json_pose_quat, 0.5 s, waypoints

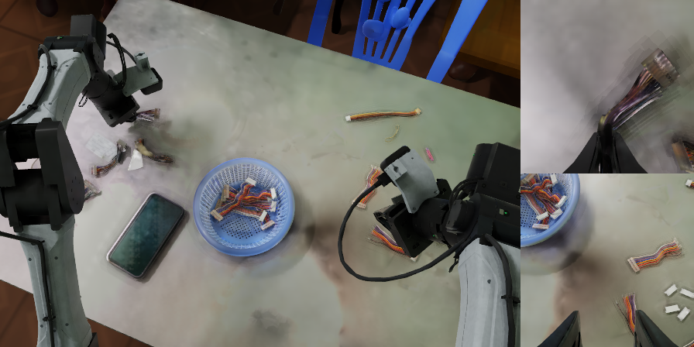R 262 -229 187, 43 38 -82, 65 -76 -2, 36. L 508 250 26, 15 -17 -97, -79 -61 -1, 9. Camera 0 -42 872, 42 2 -91, 4 -100 0
{"right": {"position": [0.262, -0.229, 0.187], "rotation": [0.112, -0.896, -0.326, -0.279], "gripper": 0.036}, "left": {"position": [0.508, 0.250, 0.026], "rotation": [0.044, 0.892, -0.437, 0.105], "gripper": 0.009}}

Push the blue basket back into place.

{"right": {"position": [0.261, -0.229, 0.187], "rotation": [0.112, -0.897, -0.325, -0.278]}, "left": {"position": [0.502, 0.249, 0.017], "rotation": [0.051, 0.894, -0.435, 0.091], "gripper": 0.023}}
